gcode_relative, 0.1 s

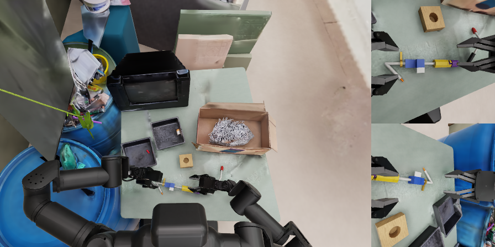R 261 -58 91, 14 78 -61, 99 -10 9, 40. L 268 117 96, -5 -50 -87, -99 16 -4, 42. Camera 76 -7 1314, 38 -1 -92, 2 -100 2

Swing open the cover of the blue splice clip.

T1 G91 G1 X-0.4 Y2.9 Z-1.5 A0.6 B0.2 C-0.4 S39.6
T2 G91 G1 X-0.8 Y-3.0 Z-2.5 A-0.8 B0.5 C0.0 S42.2
